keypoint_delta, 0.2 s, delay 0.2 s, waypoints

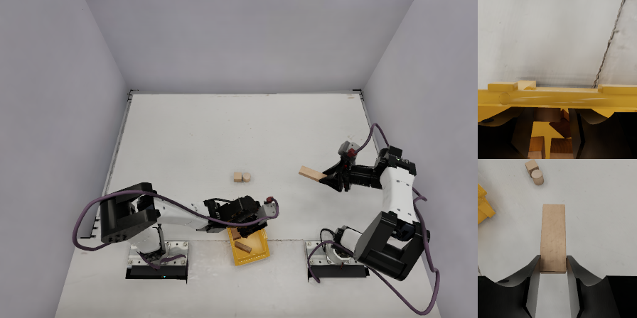R 287 795 384, -81 41 42, 49 8 87, 30. L 52 931 266, 65 74 19, 28 0 -96, 38. Camera 963, 0 87 50, 100 0 0

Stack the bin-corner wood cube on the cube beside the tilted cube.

R500500501513503524484498472 L502498499499501506501499498
